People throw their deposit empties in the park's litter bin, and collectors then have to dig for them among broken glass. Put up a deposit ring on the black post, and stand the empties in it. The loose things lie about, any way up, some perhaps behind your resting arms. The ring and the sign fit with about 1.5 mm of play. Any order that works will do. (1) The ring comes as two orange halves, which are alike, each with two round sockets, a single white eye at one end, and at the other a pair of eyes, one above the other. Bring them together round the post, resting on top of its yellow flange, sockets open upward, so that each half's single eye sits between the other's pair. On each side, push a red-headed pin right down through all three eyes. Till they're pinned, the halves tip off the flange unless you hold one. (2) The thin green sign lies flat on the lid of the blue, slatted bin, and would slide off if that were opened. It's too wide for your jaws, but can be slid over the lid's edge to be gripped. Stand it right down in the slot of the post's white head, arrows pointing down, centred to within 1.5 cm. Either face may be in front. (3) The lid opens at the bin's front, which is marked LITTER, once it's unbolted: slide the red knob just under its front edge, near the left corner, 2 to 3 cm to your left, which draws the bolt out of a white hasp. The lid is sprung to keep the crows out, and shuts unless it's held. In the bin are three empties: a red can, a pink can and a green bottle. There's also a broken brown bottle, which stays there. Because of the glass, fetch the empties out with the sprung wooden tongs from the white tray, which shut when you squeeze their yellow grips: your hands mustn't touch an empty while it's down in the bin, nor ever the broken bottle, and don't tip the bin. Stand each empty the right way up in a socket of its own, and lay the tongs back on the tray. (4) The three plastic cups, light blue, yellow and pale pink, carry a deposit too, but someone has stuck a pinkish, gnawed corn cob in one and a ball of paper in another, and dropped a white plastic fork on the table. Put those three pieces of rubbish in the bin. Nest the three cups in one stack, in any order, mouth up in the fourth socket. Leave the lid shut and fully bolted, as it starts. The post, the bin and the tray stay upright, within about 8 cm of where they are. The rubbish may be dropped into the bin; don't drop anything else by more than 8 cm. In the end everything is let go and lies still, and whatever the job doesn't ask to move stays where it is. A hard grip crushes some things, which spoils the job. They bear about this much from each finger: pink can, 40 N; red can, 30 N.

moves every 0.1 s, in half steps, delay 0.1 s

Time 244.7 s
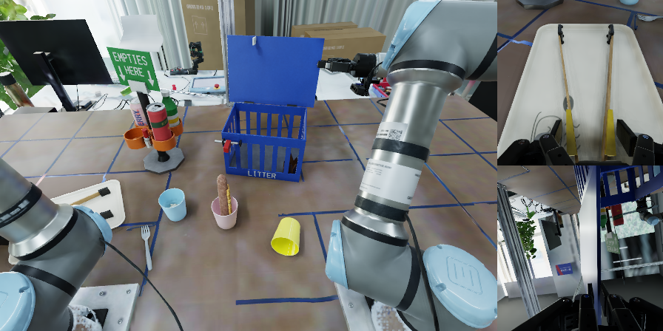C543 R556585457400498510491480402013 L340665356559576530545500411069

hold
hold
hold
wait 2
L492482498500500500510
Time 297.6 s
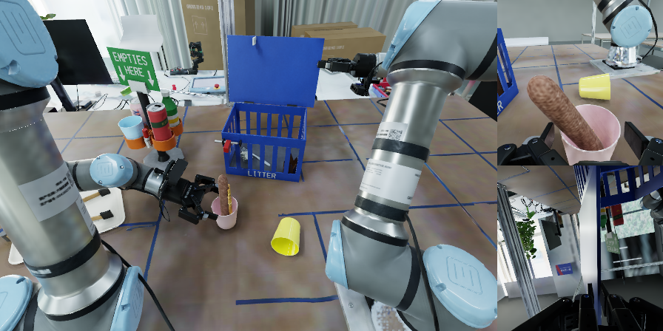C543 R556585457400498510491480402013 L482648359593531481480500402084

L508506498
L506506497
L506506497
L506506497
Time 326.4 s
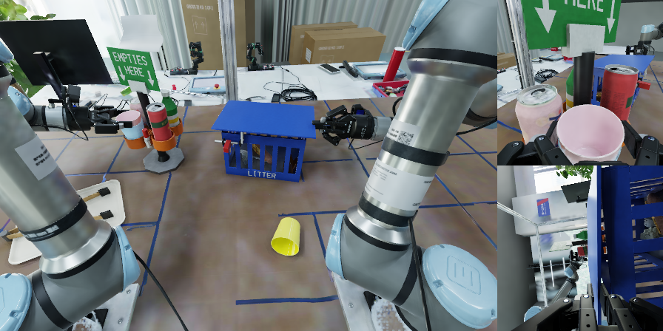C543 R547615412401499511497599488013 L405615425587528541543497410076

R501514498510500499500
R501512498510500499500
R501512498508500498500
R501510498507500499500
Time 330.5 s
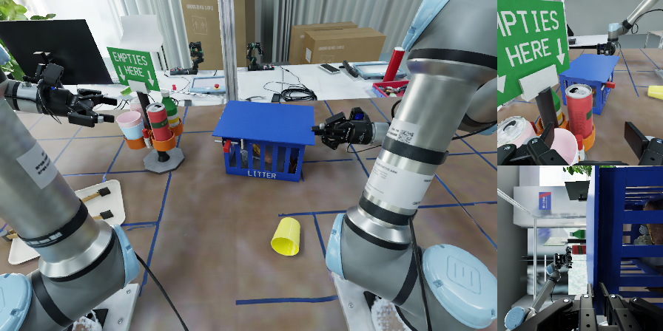C543 R547620412400500510500600500013 L406597408590538523522507403084

L570420395514550528500
L561430408512542523500
L542452437509530517500
L525468459506518510500
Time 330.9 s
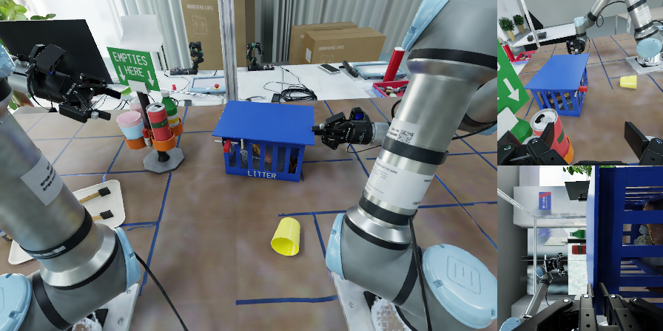C543 R547620412400500510500600500013 L415588395588547507500514401084

L514482478503510506500
L506490490503506504500
L503494495
hold
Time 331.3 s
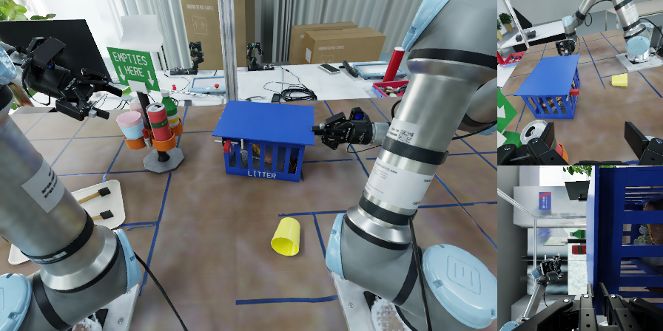C543 R547620412400500510500600500013 L417585392587550503494516401084

hold
hold
L504504500
L513514501501506503500
L529530498503512506500
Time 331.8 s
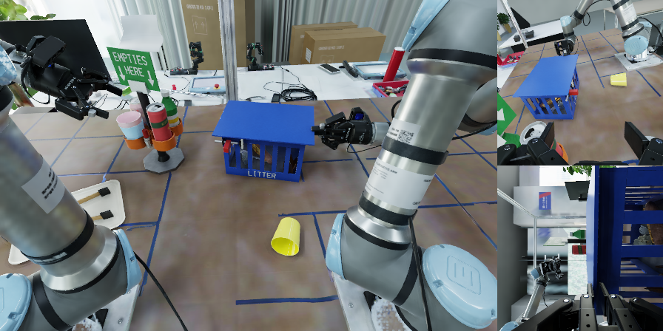C543 R547620412400500510500600500013 L418584391586551502493517402084

L547550494505522512500
L567572491509530517500
L587590487511540522500
L606608483515548527500
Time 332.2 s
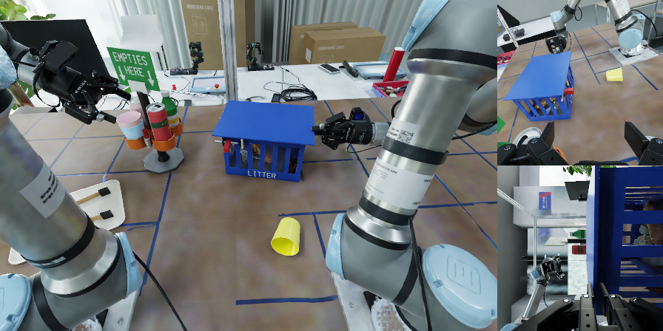C543 R547620412400500510500600500013 L423589391584554496484519403084

L623622477519556531500
L637634471523562533500
L651644463528568536500
L661650457532572536500
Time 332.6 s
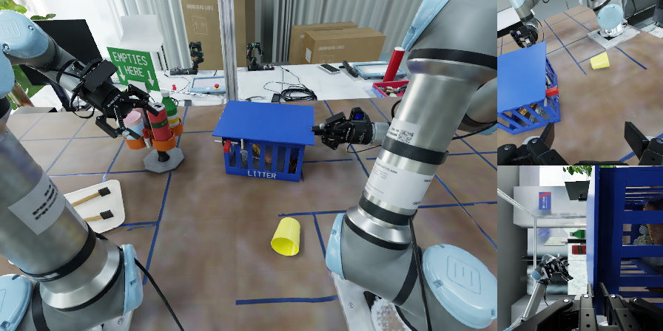C543 R547620412400500510500600500013 L437603388574565483460522411084

L671652449537574537500
L678650439541576537500
L681646430547576535500
L686640418550574533500
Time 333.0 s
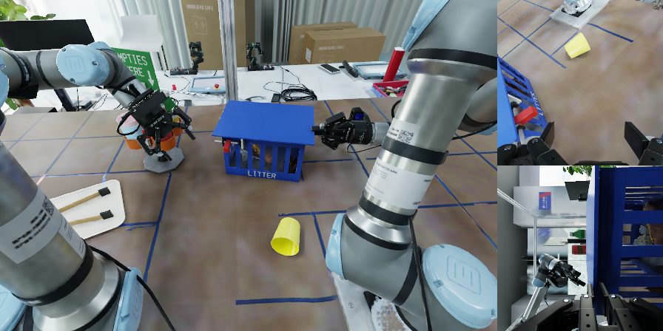C543 R547620412400500510500600500013 L457621383555579474431526432084

L686630409552574529500
L685620399555570524500
L682608388556568520500
L675594380556564515500
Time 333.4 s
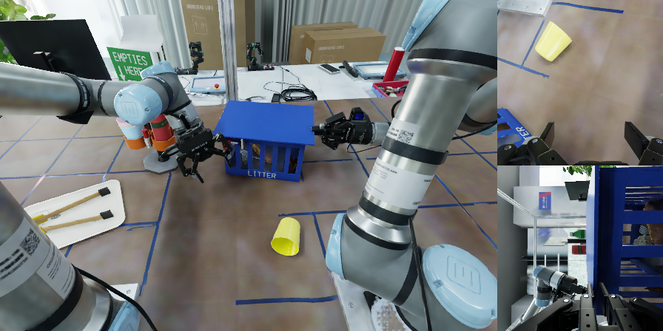C543 R547620412400500510500600500013 L479636373536590478411527463084

L665580372556560511500
L655566367554556505500
L640554365552552501500
L625542366547548499500
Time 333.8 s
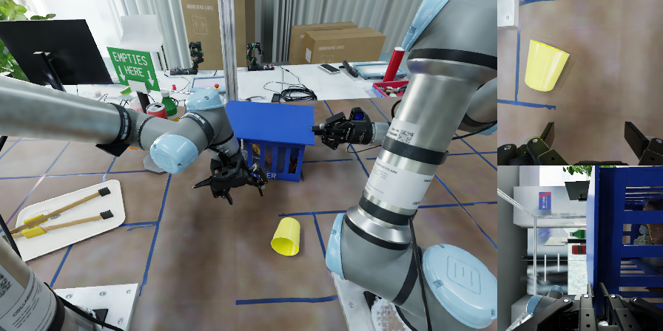C543 R547620412400500510500600500013 L500646358527596492404527494084

L608532372541542496500
L590524381535536494500
L572518396531530494500
L555514414524522495500
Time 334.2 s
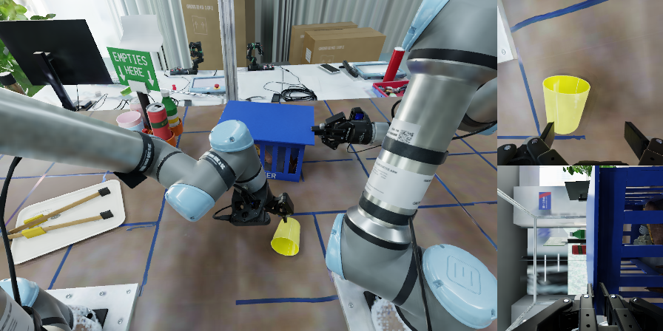C543 R547620412400500510500600500013 L514650343528596505405527517084

L538510436516516495500
L523508458511510497500
L512506475505506498500
L505506487
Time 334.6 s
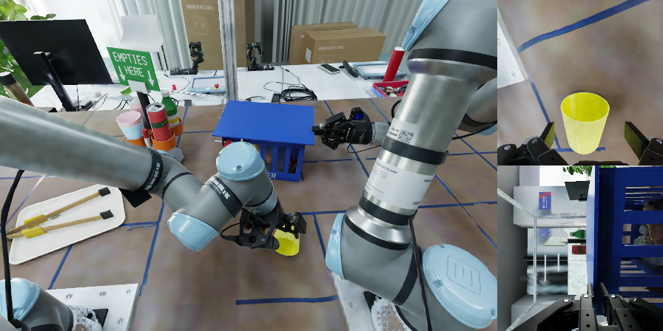C543 R547620412400500510500600500013 L519651335531595510408527527084

L501506494
L500506496
L499506497
L497506496
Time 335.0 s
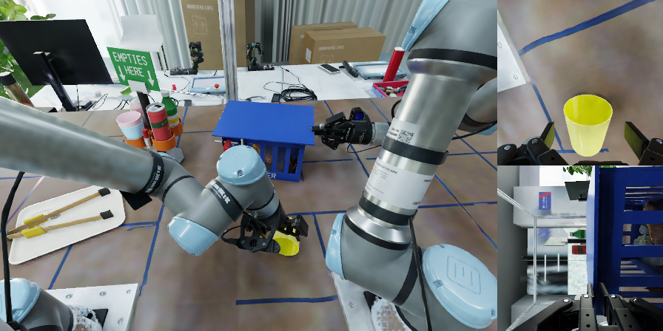C543 R547620412400500510500600500013 L520651334531594511408527528084

L498504499
hold
hold
hold
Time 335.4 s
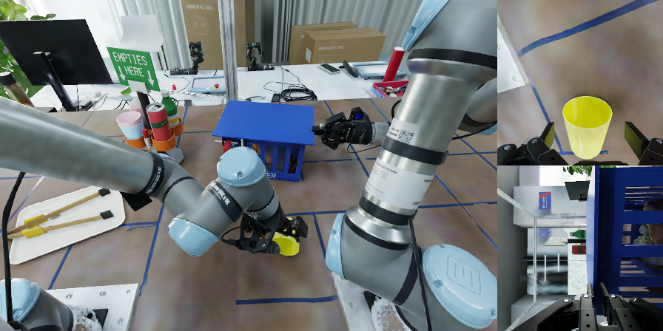C543 R547620412400500510500600500013 L520652333531594511408527528084

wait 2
L503508502
L505516503
L505516503
L508520502
L508520502
L508520502
